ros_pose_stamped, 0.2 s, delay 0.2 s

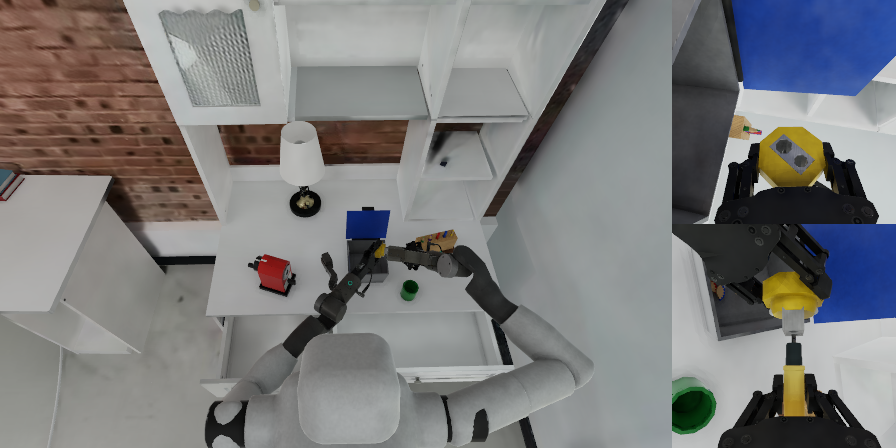R 502 -220 159, 60 32 -74, 80 -13 59, 20. L 525 -138 148, 78 -62 -4, 13 10 99, 54. Camera -96 25 1195, 57 -2 -82, -2 -100 1
right_pose: {position: {x: 0.5022, y: -0.2196, z: 0.1586}, orientation: {x: 0.667, y: 0.651, z: 0.348, w: 0.101}}
right_gripper: {position: 0.0196}
left_pose: {position: {x: 0.5251, y: -0.1381, z: 0.1479}, orientation: {x: 0.622, y: 0.363, z: 0.249, w: 0.648}}
left_gripper: {position: 0.0540}

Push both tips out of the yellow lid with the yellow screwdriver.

right_pose: {position: {x: 0.5027, y: -0.2175, z: 0.1578}, orientation: {x: 0.667, y: 0.651, z: 0.348, w: 0.101}}
right_gripper: {position: 0.0000}
left_pose: {position: {x: 0.5251, y: -0.1381, z: 0.1480}, orientation: {x: 0.622, y: 0.363, z: 0.249, w: 0.648}}
left_gripper: {position: 0.0137}
